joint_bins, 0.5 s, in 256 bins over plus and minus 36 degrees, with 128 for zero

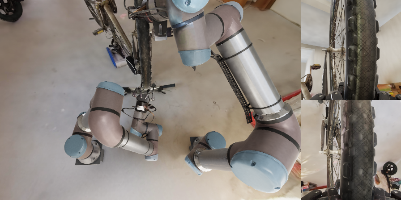R joints 130 -99 67 -113 -102 20, 363 9 908, 75 35 -56, -32 93 15, 50. L joints -5 -56 117 49 -27 -104, 335 -8 509, 88 -23 42, -20 -97 -12, 50. Camera -172 -5 1198, 50 -3 -87, -4 -100 1

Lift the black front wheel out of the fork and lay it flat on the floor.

128 133 111 139 128 128 28 128 120 127 138 128 128 30
